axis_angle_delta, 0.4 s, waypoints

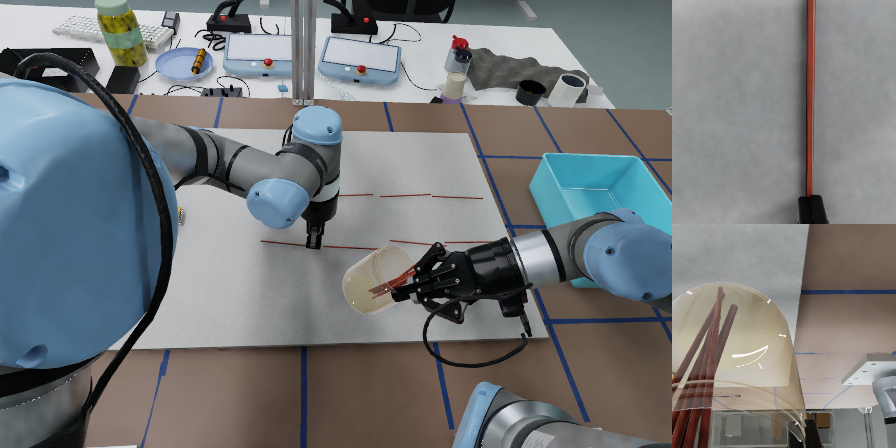R 289 -151 169, -1 87 -50, -100 -1 1, 4. L 488 -27 22, 0 0 -100, 99 -13 0, 2. Camera 4 2 711, 61 -9 -79, -5 -100 7

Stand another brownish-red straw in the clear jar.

right position: 0.0 0.0 0.0; gripper: 0.0
left position: 0.0 -0.1 4.6; rotation: -0.34 0.73 -0.60 0.3; gripper: 0.0
